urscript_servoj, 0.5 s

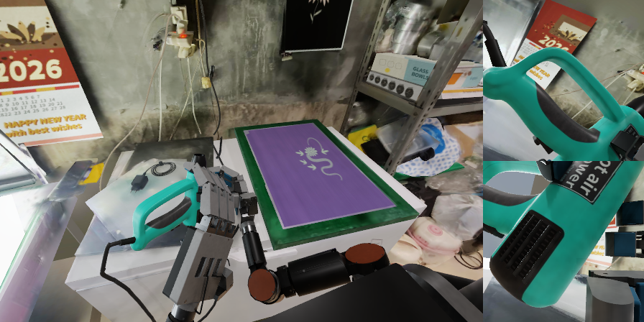R joints 135 -101 -10 54 -52 -89 23, 562 -58 142, 20 98 6, -92 16 36, 17, tips -99 -53 143, -112 -130 143, -75 -131 134, -22 -92 55. L joints -87 -109 -38 81 -3 31 -87, 449 -5 159, 83 52 -22, 38 -23 90, 138, tips -106 38 147, -153 199 131, -124 216 130, -92 230 129. Torso joints 509. Base. Head -20 38. Camera 122 -20 576, 75 -27 -61, -33 -94 1
servoj([2.3619, -1.7585, -0.1722, 0.9391, -0.9092, -1.5478, 0.3983]) # right
rq_move(225) # right
set_thumb([-0.099, -0.053, 0.143]) # right
set_index([-0.112, -0.130, 0.143]) # right
set_middle([-0.075, -0.131, 0.134]) # right
set_ring([-0.022, -0.092, 0.055]) # right
servoj([-1.5259, -1.8950, -0.6609, 1.4108, -0.0582, 0.5365, -1.5198]) # left
rq_move(12) # left
set_thumb([-0.106, 0.038, 0.147]) # left
set_index([-0.153, 0.199, 0.131]) # left
set_middle([-0.124, 0.216, 0.130]) # left
set_ring([-0.092, 0.230, 0.129]) # left
set_torso([0.509])
set_base([0.000, 0.000, 0.0000])
set_head([-0.3429, 0.6635])

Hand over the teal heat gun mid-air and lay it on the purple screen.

rq_move(255) # right
set_ring([-0.022, -0.093, 0.056]) # right
servoj([-1.4930, -1.8835, -0.6279, 1.4575, -0.0824, 0.5200, -1.4754]) # left
rq_move(6) # left
set_thumb([-0.106, 0.038, 0.146]) # left
set_ring([-0.092, 0.229, 0.130]) # left
set_base([0.000, 0.000, 0.0003])
set_head([-0.3416, 0.6630])
